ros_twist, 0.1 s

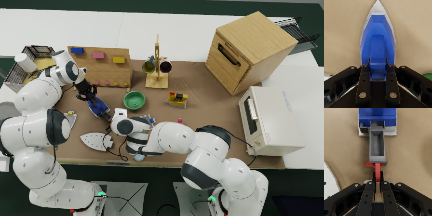R 402 279 31, 39 40 -83, 72 -70 0, 8. L 544 428 69, -23 -24 -94, 73 -68 0, 25. Camera -28 -24 1046, 48 1 -88, 3 -100 1

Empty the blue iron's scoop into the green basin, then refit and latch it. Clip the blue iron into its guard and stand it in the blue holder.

right_twist: {linear: {x: 0.000, y: 0.000, z: 0.000}, angular: {x: 0.00, y: 0.00, z: 0.00}}
right_gripper: {position: 0.000}
left_twist: {linear: {x: 0.000, y: 0.000, z: 0.000}, angular: {x: 0.00, y: 0.00, z: 0.00}}
left_gripper: {position: 0.000}
